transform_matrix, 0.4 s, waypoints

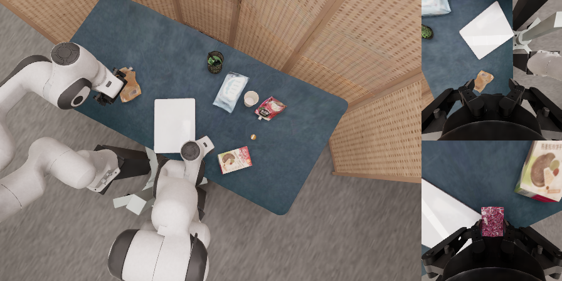R 295 -137 60, 1 0 -100, -41 -91 -1, 49. L 333 248 314, 0 2 -100, -100 1 0, 85. Camera 293 -221 1186, 8 5 -99, 53 -85 0
right matrix: 0.912 -0.410 0.015 0.295 -0.410 -0.912 0.000 -0.137 0.013 -0.006 -1.000 0.060; gripper: 0.049
left matrix: -0.006 -1.000 0.002 0.333 -1.000 0.006 0.017 0.248 -0.017 -0.002 -1.000 0.314; gripper: 0.085

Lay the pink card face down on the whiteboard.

right matrix: 0.912 -0.411 -0.001 0.318 -0.411 -0.912 0.005 -0.020 -0.003 -0.004 -1.000 0.055; gripper: 0.009
